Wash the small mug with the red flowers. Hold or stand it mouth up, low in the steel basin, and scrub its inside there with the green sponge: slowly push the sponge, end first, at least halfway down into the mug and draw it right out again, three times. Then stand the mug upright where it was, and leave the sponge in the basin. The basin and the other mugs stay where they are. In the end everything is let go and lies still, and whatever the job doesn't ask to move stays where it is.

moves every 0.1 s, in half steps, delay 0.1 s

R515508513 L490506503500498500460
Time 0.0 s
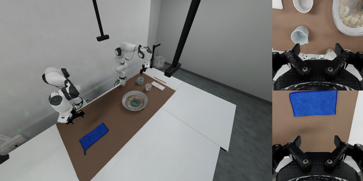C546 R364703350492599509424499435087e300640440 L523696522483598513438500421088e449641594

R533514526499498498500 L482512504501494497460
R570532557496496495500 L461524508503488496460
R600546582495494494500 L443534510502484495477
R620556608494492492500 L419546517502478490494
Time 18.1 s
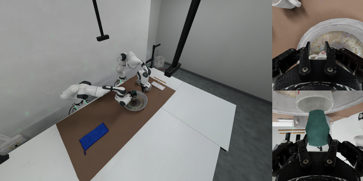C546 R495741475538538584410495543054e355684429 L523743480496598518519518404040e469655572

R509540496
R509542496
R509542496
R509540496
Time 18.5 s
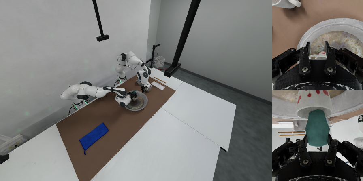C546 R494746475538538584410495543054e356686429 L523743480496598518519519404040e469655571

R512538497
R512530497
R512528497
R512526497
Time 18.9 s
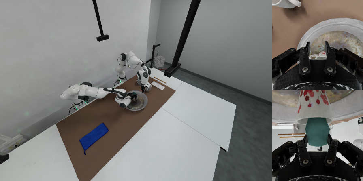C546 R494750475537538584410494542054e356687429 L523743480496598518519519404040e469655572

R512526497
R512522497
R512524497
R513526498
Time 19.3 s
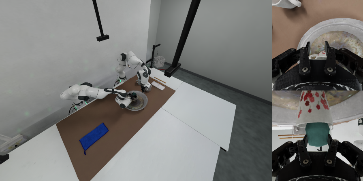C546 R494752475537538584410495542054e357688428 L523743480496598518519519404040e469655572

R513524498
R513520498
R514514497
R514510497
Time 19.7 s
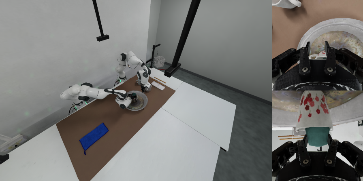C546 R494754475537538584410495542054e357689428 L523743480496598518519519404040e469655572

R514506497
R513504500
R512500503
R511498504
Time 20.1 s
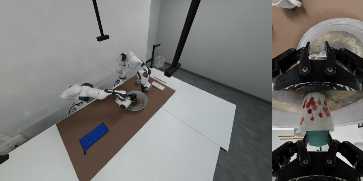C546 R495756474538538584409497542054e357691428 L523743480496598518519519404040e469655571

R506496504
R503494501
R499494498
R497496499
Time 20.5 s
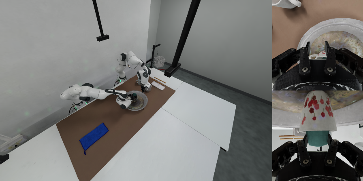C546 R496755474539538584410497543054e358691429 L523743480496598518519519404040e469655571

R497498499
R496498500
R496498500
R496500500
R496500500
R496500500
R496500500
R494490501
R494480501
R494466501
R494454501
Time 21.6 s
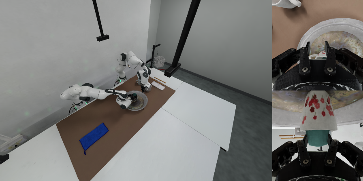C546 R496754474539537584410497543054e358691429 L523743480496598518519519404040e469655571

R494444501
R493440499
R491440500
R491442500
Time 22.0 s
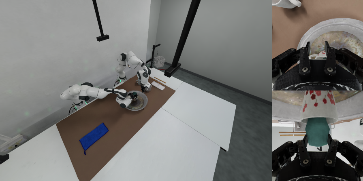C546 R497747475539537584409499542054e357688430 L523743480496598518519519404040e469655571

R490442498
R490442498
R490440498
R490438498
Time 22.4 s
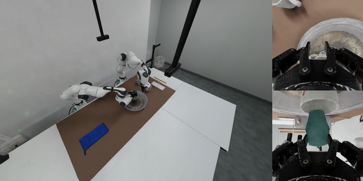C546 R497740475539537584409499542054e356685430 L523743480496598518519519404040e469655572

R490440498
R490444498
R490474498
R489504496
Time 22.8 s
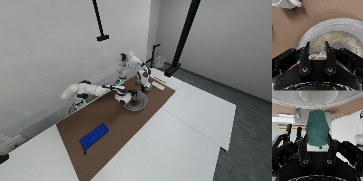C546 R497732475539536585409499542054e355683431 L523743480496598518519519404040e469655572

R489530496498500505490
R490548498498500505490
R493552499
R497552499
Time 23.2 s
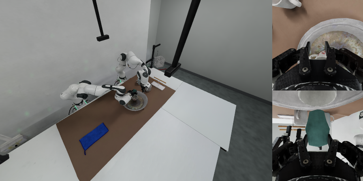C546 R495737475538537584409498542054e355683431 L523743480496598518519519404040e469655572

R499548498
R502542499
R502538499
R504536498
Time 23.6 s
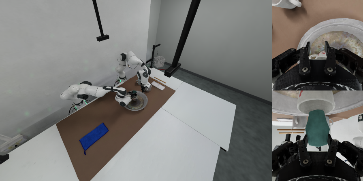C546 R495743475537537585409497541054e356685430 L523743480496598518519519404040e469655572

R504536498
R504538500
R504538500
R504538500
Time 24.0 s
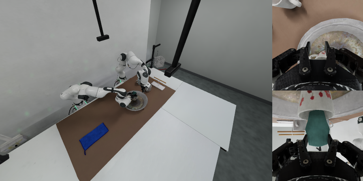C546 R495747474537537585409497541054e356687430 L523743480496598518519519404040e469655572

R504530500
R504526500
R505524502
R505524502
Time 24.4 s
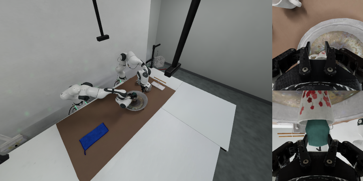C546 R495751474537538585409497541054e357689429 L523743480496598518519519404040e469655572

R505520502
R505522502
R507522501
R507520501
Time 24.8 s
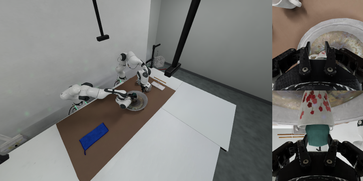C546 R494753474537538585409497541054e357690429 L523743480496598518519519404040e469655572

R507516501
R507510501
R507508501
R507506501
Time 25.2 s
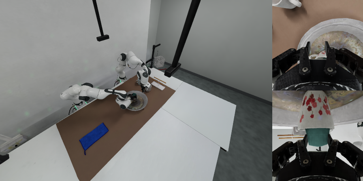C546 R495754474537538585409497541054e358690429 L523743480496598518519519404040e469655572

R506506504
R504504503
R504502503
hold
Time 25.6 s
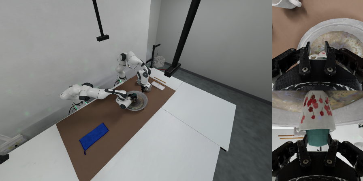C546 R495755475538538584409497542054e358690429 L523743480496598518519519404040e469655572

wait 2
R502490499
R502480499
R500466500
R500454500
R496444502
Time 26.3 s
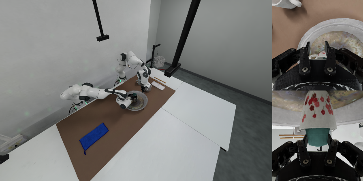C546 R496753474539538584410498543054e358690430 L523743480496598519519519404040e469655572

R493438504
R491436504
R487436504501500506490
R487436504501498506490
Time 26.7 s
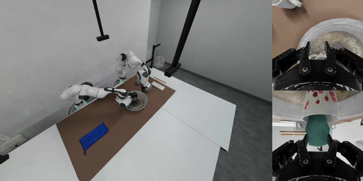C546 R497746474540537584410500544054e357688430 L523743480496598519519519404040e469655572

R485436505501498506490
R482434504501498506490
R484432503501498506490
R484436503501498506490
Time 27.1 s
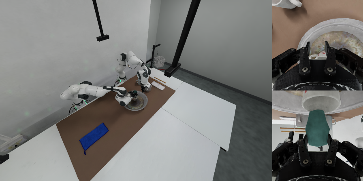C546 R498738474541537584410500544054e356684431 L523743480496598519519519404040e469655572

R483440502501498506490
R483470502501498506490
R483498502501498506490
R483526502502498508490
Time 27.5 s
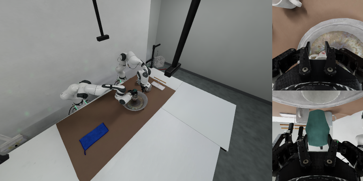C546 R498733474541537584410500544054e355683431 L523743480496598519519519404040e469655572

R483542502502498508490
R485548501501498506490
R488548499
R490542498
